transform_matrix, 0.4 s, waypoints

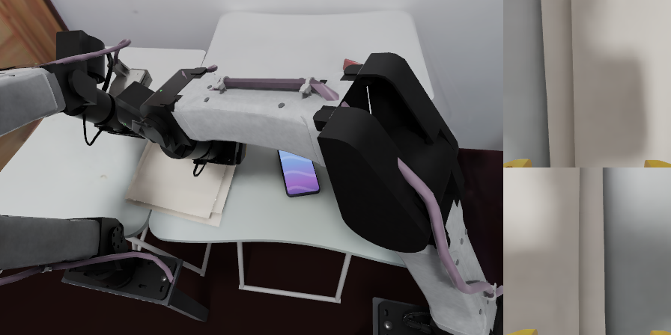R 249 130 89, 57 -6 -82, -4 -100 4, 44. L 278 315 84, 47 -4 -88, -4 -100 2, 44. Camera -77 -30 554, 51 17 -84, 20 -98 -8
right matrix: 0.821 -0.037 0.570 0.249 -0.005 -0.998 -0.057 0.130 0.571 0.044 -0.820 0.089; gripper: 0.044
left matrix: 0.881 -0.040 0.472 0.278 -0.024 -0.999 -0.041 0.315 0.473 0.025 -0.881 0.084; gripper: 0.044

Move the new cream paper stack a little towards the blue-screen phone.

right matrix: 0.795 -0.031 0.605 0.266 -0.017 -0.999 -0.029 0.124 0.606 0.012 -0.795 0.162; gripper: 0.060
left matrix: 0.805 -0.033 0.593 0.286 -0.023 -0.999 -0.024 0.333 0.593 0.006 -0.805 0.160; gripper: 0.059
